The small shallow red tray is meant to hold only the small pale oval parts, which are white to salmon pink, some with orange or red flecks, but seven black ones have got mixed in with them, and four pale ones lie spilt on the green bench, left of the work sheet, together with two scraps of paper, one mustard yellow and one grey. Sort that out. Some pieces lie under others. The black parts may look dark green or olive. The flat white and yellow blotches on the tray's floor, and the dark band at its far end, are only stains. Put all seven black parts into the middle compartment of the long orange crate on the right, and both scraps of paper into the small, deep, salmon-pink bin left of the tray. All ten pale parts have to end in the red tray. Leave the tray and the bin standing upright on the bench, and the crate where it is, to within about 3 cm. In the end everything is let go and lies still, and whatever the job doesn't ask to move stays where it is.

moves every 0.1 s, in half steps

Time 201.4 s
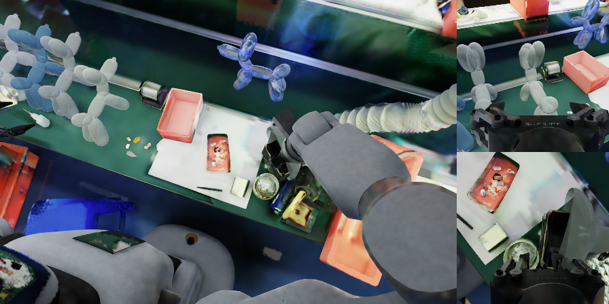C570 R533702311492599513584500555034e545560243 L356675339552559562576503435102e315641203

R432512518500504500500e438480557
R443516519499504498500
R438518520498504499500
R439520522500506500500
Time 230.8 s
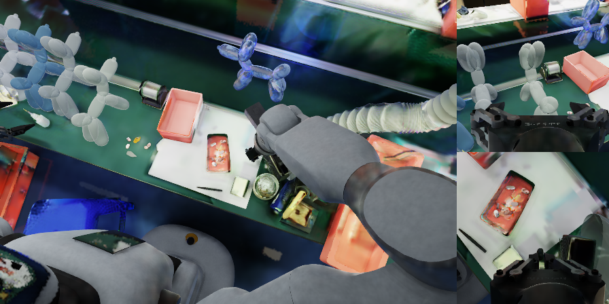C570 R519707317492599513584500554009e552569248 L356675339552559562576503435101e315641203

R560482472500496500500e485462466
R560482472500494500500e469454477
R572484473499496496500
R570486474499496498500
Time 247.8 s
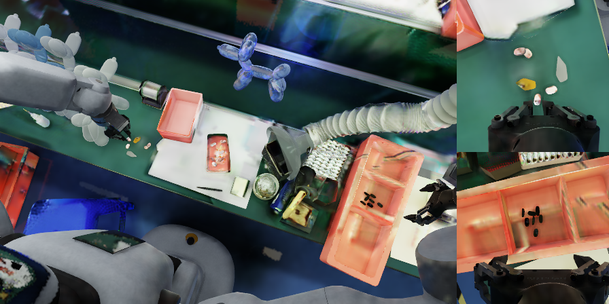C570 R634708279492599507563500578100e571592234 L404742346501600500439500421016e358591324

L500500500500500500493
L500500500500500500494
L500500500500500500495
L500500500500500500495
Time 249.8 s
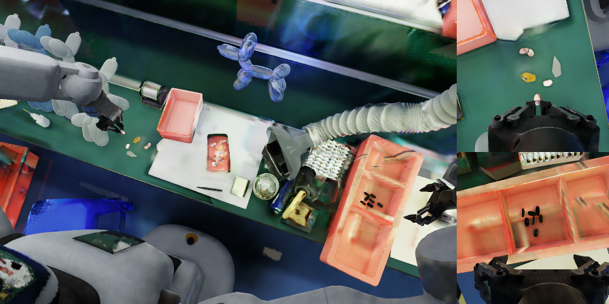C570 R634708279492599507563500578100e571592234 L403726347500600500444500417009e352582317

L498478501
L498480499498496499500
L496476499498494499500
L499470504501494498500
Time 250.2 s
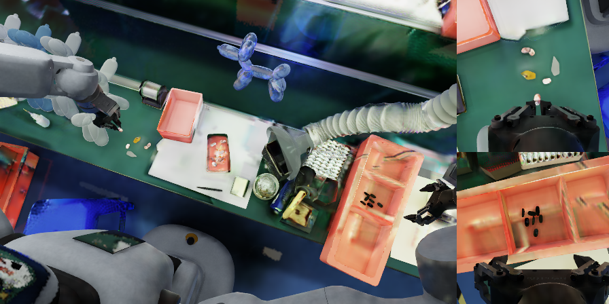C570 R634708279492599507563500578100e571592234 L403721347500600500446500416009e351580314

L498472501501494498500
L498480499
L498480499500496500500
L498474499500494500500
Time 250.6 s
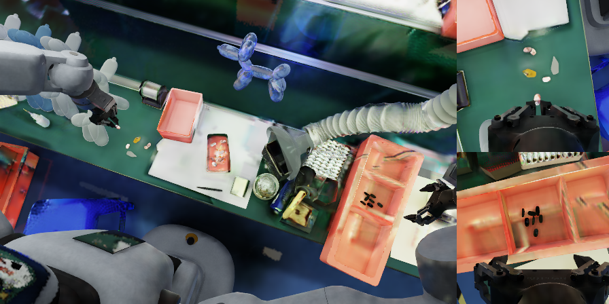C570 R634708279492599507563500578100e571592234 L402717347501600500449500414009e349578312

L498470501500494500500
L498482499
L500494500
hold
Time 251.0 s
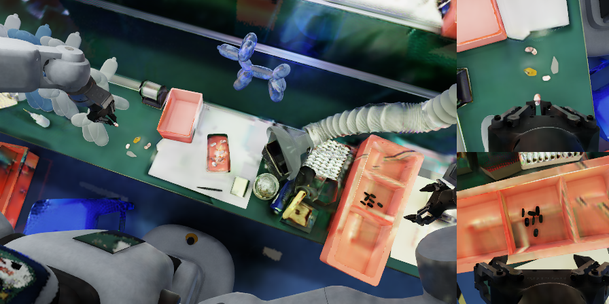C570 R634708279492599507563500578100e571592234 L402713348501600500451501413009e348576310

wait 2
L510498509e510500507
L546494534504496501500e545496523
L606490560508494500500e591498545
L668492565511496497500e628508560
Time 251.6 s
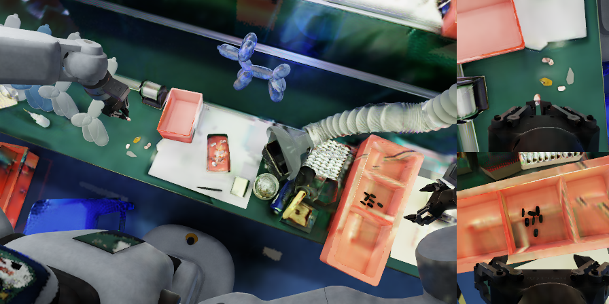C570 R634708279492599507563500578100e571592234 L417712354500600503454503411009e361577317

L721504543507496490500e653526561
L763516497498498485500e667546557
L773524450490498483500e664562543
L759526412487498482500e648568528
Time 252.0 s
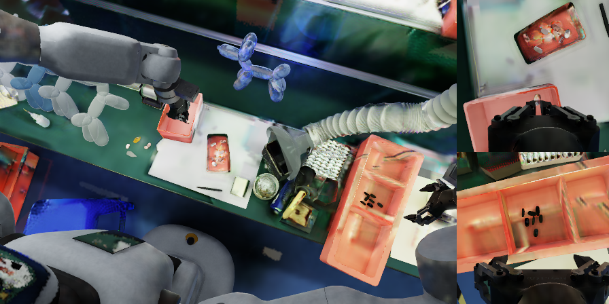C570 R634708279492599507563500578100e571592234 L462715351509600500457504410009e390584326

L702520406486498483500e613562512
L625510434489498488500e567540505
L550502477495498496500e527518501
L512498501
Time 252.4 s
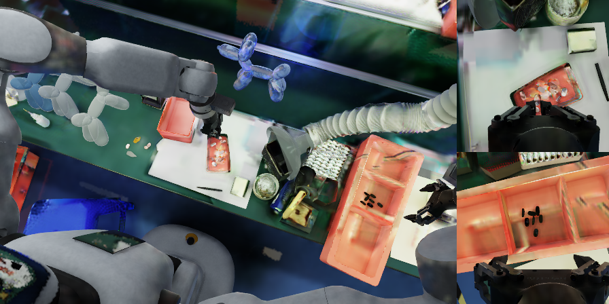C570 R634708279492599507563500578100e571592234 L490718338516598493458500409009e406592328

L503498503
hold
hold
hold
hold
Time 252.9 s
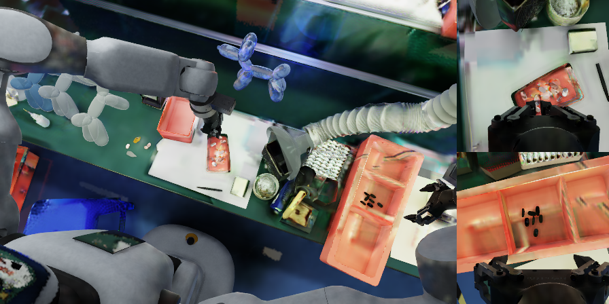C570 R634708279492599507563500578100e571592234 L491718338516598493458500409009e406593328

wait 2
L501512498
L501522498
L500528500
L499526504e516502496
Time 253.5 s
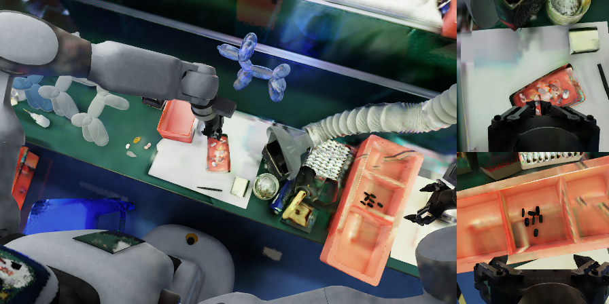C570 R634708279492599507563500578100e571592234 L491722337516598492458500409009e407595329

L497528503e516500496
L496526505
L496526505
L497528503
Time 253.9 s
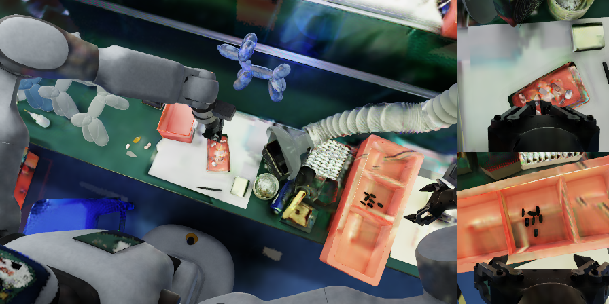C570 R634708279492599507563500578100e571592234 L491727337516598492458500409009e410596329

L497528503
L498528501
L497528503
L499528504
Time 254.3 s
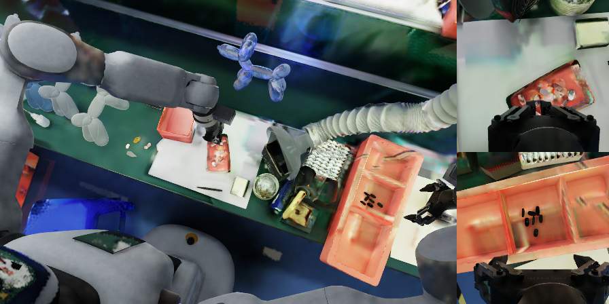C570 R634708279492599507563500578100e571592234 L491733337516598492458500409009e411600329

L499526504
L498524501
L497520503
L497518503
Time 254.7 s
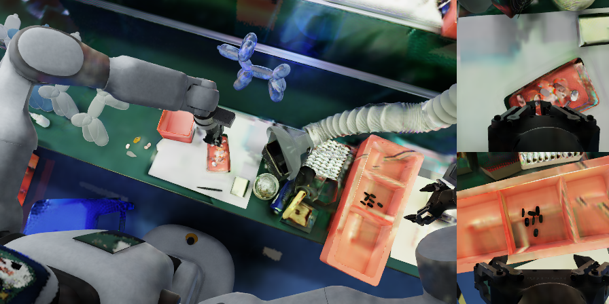C570 R634708279492599507563500578100e571592234 L491737337516598492458500409009e412603330

L499510504502500499514
L497506503502500501510
L496502501500500500507
L497502503
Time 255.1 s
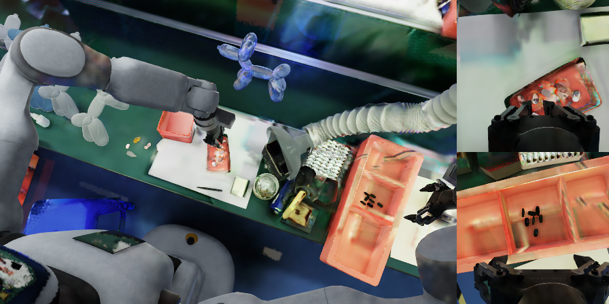C570 R634708279492599507563500578100e571592234 L491738337517598493458501409019e412604330

L497502503
L497502503
L497490503
L498478501
L499470502500500500517
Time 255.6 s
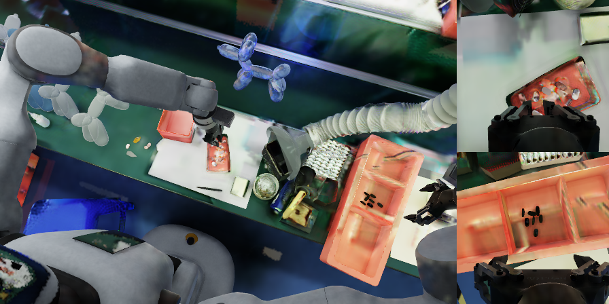C570 R634708279492599507563500578100e571592234 L490736338517598493458501409019e412603330

L501470498500500500517
L502470499500500500512
L501470496
L501470498
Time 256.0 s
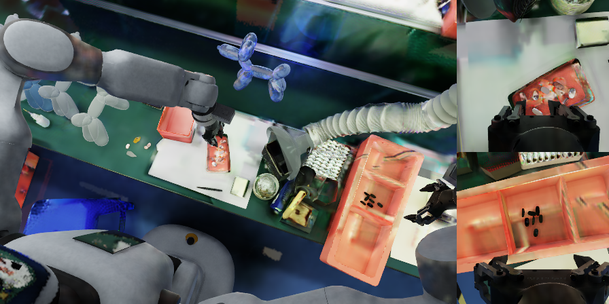C570 R634708279492599507563500578100e571592234 L490731338516598493458501409036e410599329

L501470498
L502470499
L503470497
L501470498e503472490
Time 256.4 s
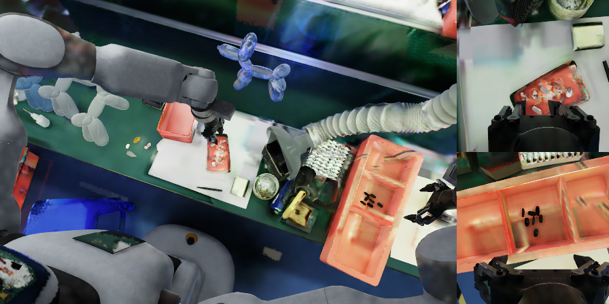C570 R634708279492599507563500578100e571592234 L491724338517598493458501409036e409594328

L501470498e503470488
L500472500
L501474496
L501472496
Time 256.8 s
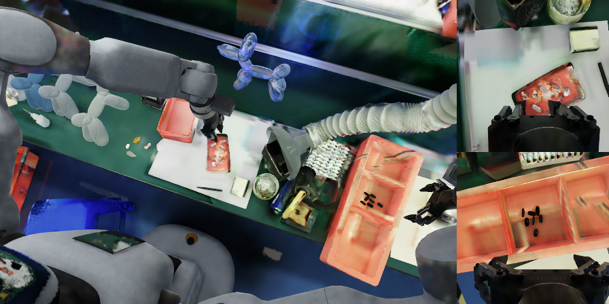C570 R634708279492599507563500578100e571592234 L490719338516598493458501409036e409590326

L501470496
L501482498
L501494498
hold
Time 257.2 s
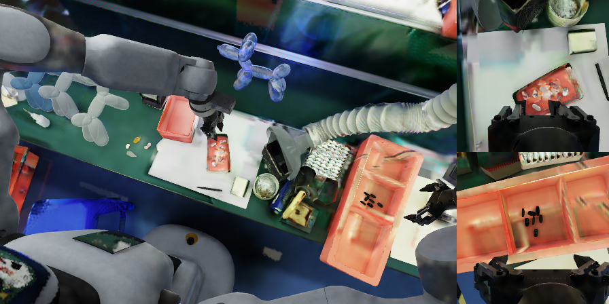C570 R634708279492599507563500578100e571592234 L491716338517598493458501409036e407587326

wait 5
L472500517501500502500e485492500
L394502557510496509500e446474499
L294506592518494518500e395452495
L222508582517492521500e356442481
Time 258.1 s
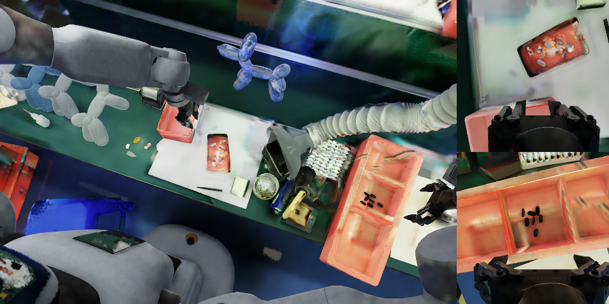C570 R634708279492599507563500578100e571592234 L469716349511599501460505409036e397582325

L199512532508490521500e337446467
L222518469500492515500e334460454
L280524420492496506500e350478448
L350526400487498501500e380492453
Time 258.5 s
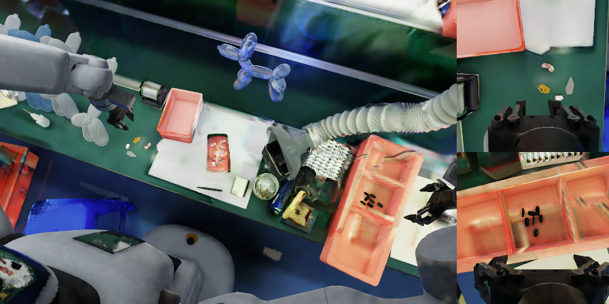C570 R634708279492599507563500578100e571592234 L410720347500600503465503406036e362574316

L422518423490498499500e428500469
L475506466e473500486
L495500494
hold
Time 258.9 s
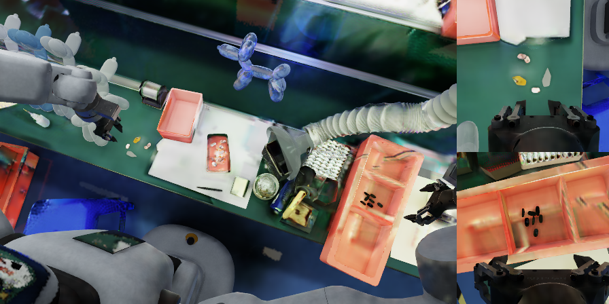C570 R634708279492599507563500578100e571592234 L404721339500600499465500406036e355575313

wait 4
L500510500500500500495
L500522500500500500495
L500528500500500500494
L502526501e529500515
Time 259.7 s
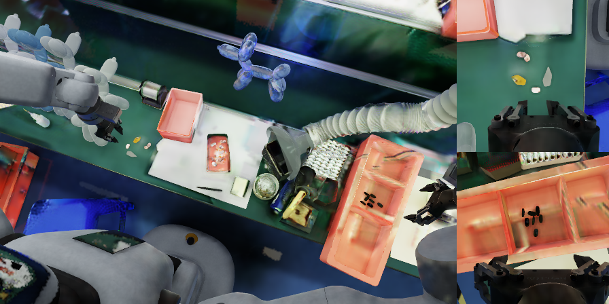C570 R634708279492599507563500578100e571592234 L403725339501600500466500406030e356577315

L502526501e533498514
L498526499
L498528499
L502528499
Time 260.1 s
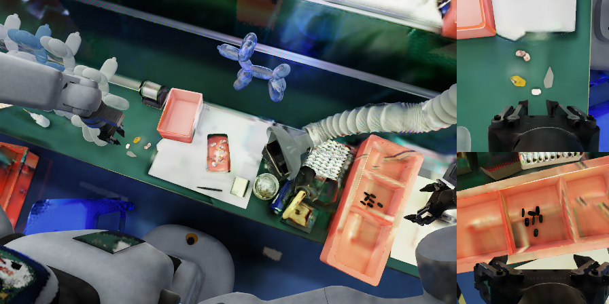C570 R634708279492599507563500578100e571592234 L403731339500600500466500406029e360578318

L504526499e527508514
L506524500e529506515
L499526502
L500528500
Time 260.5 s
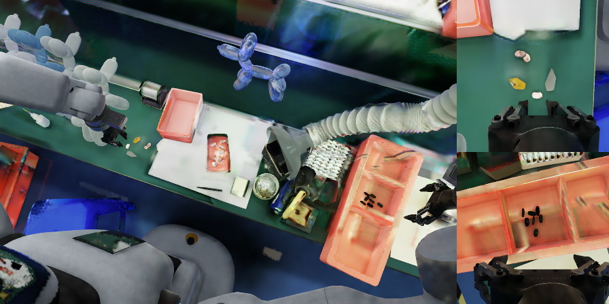C570 R634708279492599507563500578100e571592234 L403736339500600500466500406029e364581321

L502528501
L504526501
L504522501e522510511
L506518502e522506511
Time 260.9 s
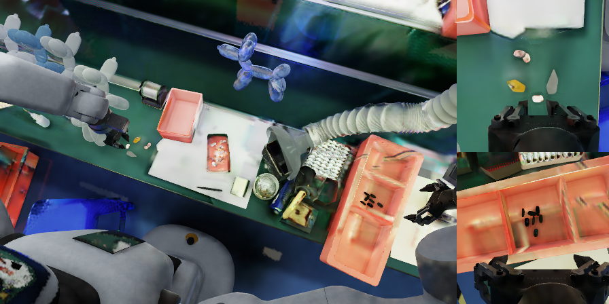C570 R634708279492599507563500578100e571592234 L403741339501600500466500406029e366584323

L502510501500502500495
L501504498500500500495
L502502501500500500493
L501502498500500500493
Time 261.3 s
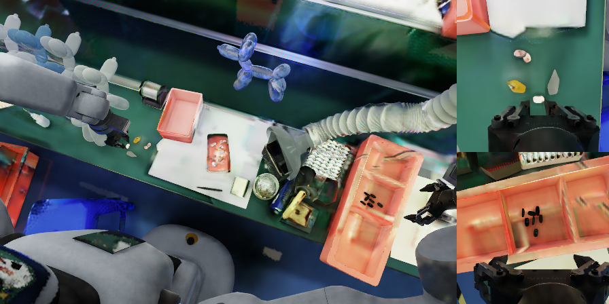C570 R634708279492599507563500578100e571592234 L403742340501600500465501406022e367584324

L501500498500500500493
L501500498500500500493
L501500498500500500493
L500500500500500500493
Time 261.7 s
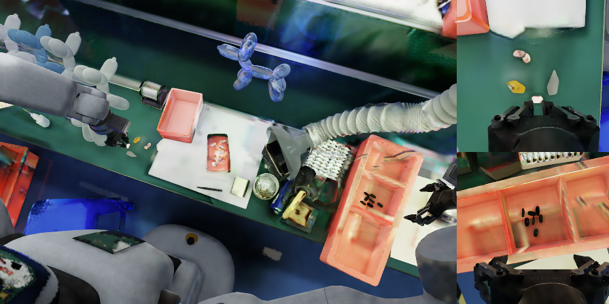C570 R634708279492599507563500578100e571592234 L403742339501600500465501406015e367584324

L500500500500500500494
L500500500500500500495
L500500500500500500495
L500488500500500500506
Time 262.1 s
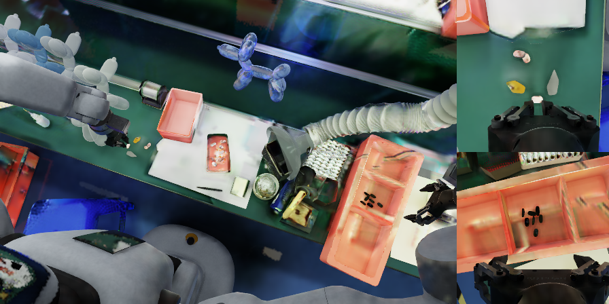C570 R634708279492599507563500578100e571592234 L403742339501600500465501406014e367584323

L500478500
L502472501
L501472498
L498472499
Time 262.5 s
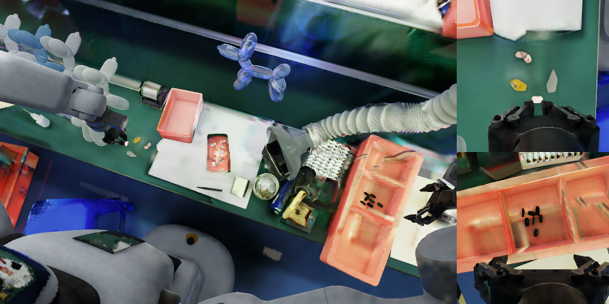C570 R634708279492599507563500578100e571592234 L404737340501600501465501406014e366580321

L496472499500502500500
L498472499500504500500e504472485
L499472498498506499500e504474485
L499472498498506499500
